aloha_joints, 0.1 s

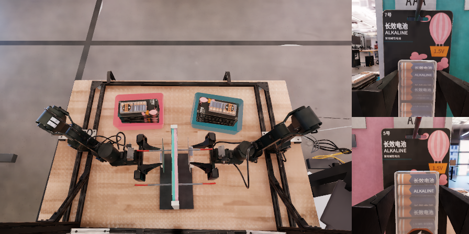R joints 23 96 25 81 21 -4, -98 -58 223, -1 98 18, 100 1 0, 56. L joints -25 96 23 83 -27 5, -102 72 220, 3 -98 18, -100 -3 0, 50. Camera -312 -7 1026, 42 2 -91, 1 -100 -1
[-0.440, 1.679, 0.408, 1.452, -0.469, 0.083, 0.63, 0.396, 1.679, 0.441, 1.412, 0.366, -0.066, 0.70]

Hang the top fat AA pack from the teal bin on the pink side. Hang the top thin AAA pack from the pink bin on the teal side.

[-0.410, 1.757, 0.453, 1.513, -0.435, 0.088, 0.11, 0.378, 1.762, 0.494, 1.468, 0.347, -0.071, 0.18]
